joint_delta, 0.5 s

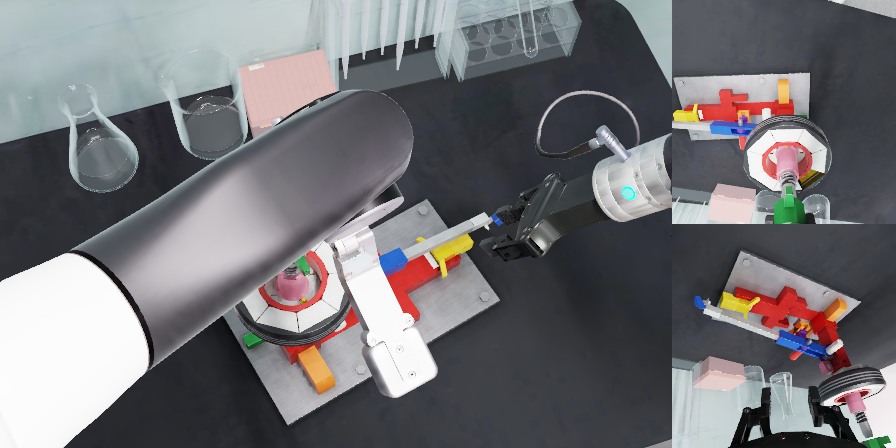R joints 118 61 -125 -100 -87 -43 -22, 457 -167 226, 24 52 -82, -75 64 18, 36. L joints -132 9 126 -86 -21 -8 -68, 465 42 292, 27 9 -96, -30 95 1, 30. Camera 93 86 1089, 42 -10 -90, -23 -97 0

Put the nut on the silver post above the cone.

R500500500500500500500499 L490483532493485503532470
